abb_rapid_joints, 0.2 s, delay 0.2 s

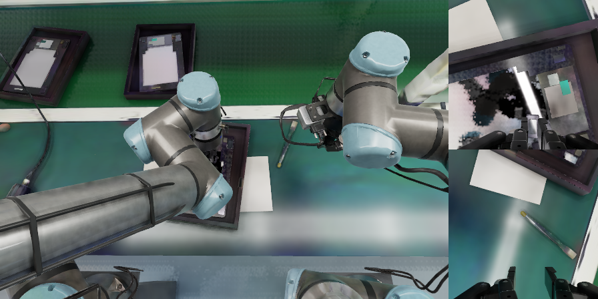R joints 81 -100 132 -124 -89 64, 389 -225 135, 6 2 -100, 96 29 6, 39. L joints 39 -80 128 -138 -90 62, 380 51 42, 0 0 -100, 92 -39 0, 15. Camera 74 -14 779, 40 3 -91, 0 -100 -4
T_ROB_R: MoveAbsJ [81.2,-100.3,131.7,-124.1,-88.5,64.2], vmax, fine, tool0;
T_ROB_R: g_MoveTo 39.3;
T_ROB_L: MoveAbsJ [39.2,-79.6,127.6,-137.7,-90.1,62.5], vmax, fine, tool0;
T_ROB_L: g_MoveTo 15.2;

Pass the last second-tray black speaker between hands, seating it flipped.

T_ROB_R: MoveAbsJ [85.9,-111.9,147.8,-152.4,-74.6,96.5], vmax, fine, tool0;
T_ROB_R: g_MoveTo 39.8;
T_ROB_L: MoveAbsJ [47.3,-77.2,111.1,-108.1,-97.9,70.6], vmax, fine, tool0;
T_ROB_L: g_MoveTo 0.2;
